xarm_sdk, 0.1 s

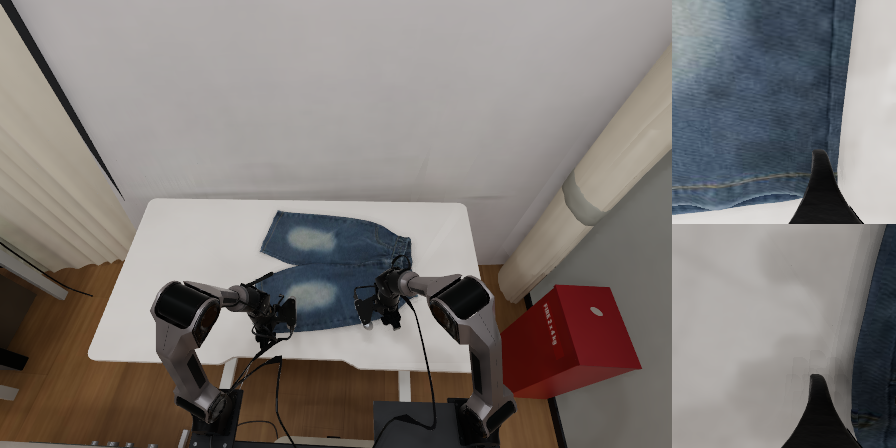R 272 -115 40, -2 -1 -100, 93 36 -2, 43. L 212 221 42, -1 1 -100, -99 -12 1, 43. Camera -106 -8 1071, 56 4 -83, 4 -100 -2
right.set_servo_cartesian([271.9, -115.3, 40.5, -178.8, 0.4, 111.2])
right.set_gripper_position(366)
left.set_servo_cartesian([212.3, 220.7, 41.5, 179.2, 0.4, -83.0])
left.set_gripper_position(368)

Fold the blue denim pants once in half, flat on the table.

right.set_servo_cartesian([274.3, -115.2, 39.7, -178.7, 0.6, 111.5])
right.set_gripper_position(361)
left.set_servo_cartesian([213.8, 219.4, 40.7, 179.1, 0.6, -82.8])
left.set_gripper_position(360)
